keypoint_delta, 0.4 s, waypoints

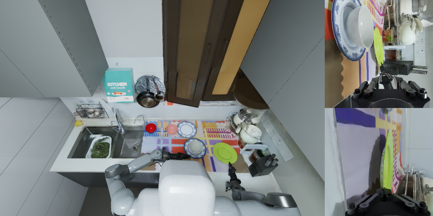R 592 1239 445, 20 32 92, 4 -95 32, 2. L 206 1133 457, 98 21 5, 21 -98 1, 34. Camera 1272, -2 74 68, 100 2 0

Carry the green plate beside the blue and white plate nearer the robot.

R433457434402470511396477503 L576534503502495503500504501
